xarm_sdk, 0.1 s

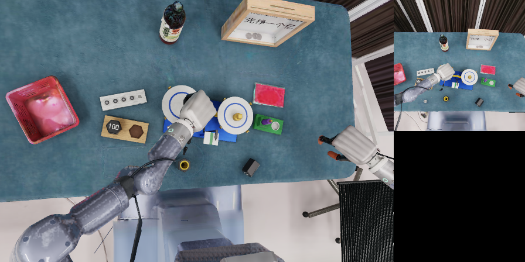R 325 -375 151, -18 19 -97, 72 69 0, 36, tips -14 94 125, -27 130 139, -29 76 89, -43 78 74, -58 79 61. L 432 58 110, -10 -7 -99, 60 -80 0, 18, tips 4 97 116, 25 115 141, 23 80 76, 40 82 68, 57 81 60. Camera 350 246 894, 5 -25 -97, -3 -97 25
right.set_servo_cartesian([324.7, -374.6, 151.5, 179.9, -15.0, 134.0])
right.set_gripper_position(294)
right.move_thumb(-13.9, 94.3, 125.0)
right.move_index(-26.5, 130.1, 139.4)
right.move_middle(-29.3, 75.8, 89.5)
right.move_ring(-42.8, 77.5, 73.5)
right.move_little(-57.8, 78.7, 61.2)
left.set_servo_cartesian([432.3, 57.6, 109.8, -179.8, 7.2, 36.9])
left.set_gripper_position(150)
left.move_thumb(4.4, 97.2, 116.0)
left.move_index(25.5, 114.7, 141.1)
left.move_middle(23.4, 80.4, 76.4)
left.move_ring(39.9, 81.6, 68.3)
left.move_little(56.7, 80.7, 60.1)

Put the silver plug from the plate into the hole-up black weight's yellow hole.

right.set_servo_cartesian([324.8, -374.5, 151.6, 179.9, -15.0, 134.0])
right.set_gripper_position(323)
right.move_thumb(-13.7, 94.9, 124.3)
right.move_index(-26.5, 129.8, 139.3)
left.set_servo_cartesian([431.7, 57.4, 115.8, -179.9, 7.1, 36.8])
left.set_gripper_position(0)
left.move_thumb(4.6, 96.7, 116.8)
